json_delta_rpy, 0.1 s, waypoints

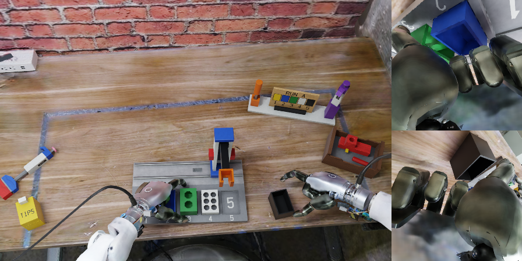R 386 -282 75, -11 70 -71, -99 -14 1, 94, tips -14 -109 247, -12 -221 248, 12 -136 156, 36 -137 149, 50 -146 133. L 410 45 33, -2 -49 -87, 100 -2 -1, 94, tips -54 120 230, -54 228 225, -16 150 130, 6 152 125, 21 164 111. Camera 27 31 1134, 50 -4 -87, -8 -100 0

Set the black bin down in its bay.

{"right": {"position": {"x": 0.0, "y": -0.1, "z": 0.1}, "rotation": {"roll": -0.2, "pitch": 0.1, "yaw": -0.1}, "grip": 1.00, "thumb": {"thumb_x": 0.1, "thumb_y": -0.3, "thumb_z": 0.1}, "index": {"index_x": 0.2, "index_y": 0.6, "index_z": 0.1}}, "left": {"position": {"x": 0.9, "y": -1.6, "z": 2.8}, "rotation": {"roll": -0.5, "pitch": 0.1, "yaw": -0.1}, "grip": 0.99, "thumb": {"thumb_x": 0.1, "thumb_y": 0.2, "thumb_z": 0.0}, "index": {"index_x": 0.1, "index_y": -0.2, "index_z": 0.1}, "little": {"little_x": 0.0, "little_y": 0.1, "little_z": -0.1}}}
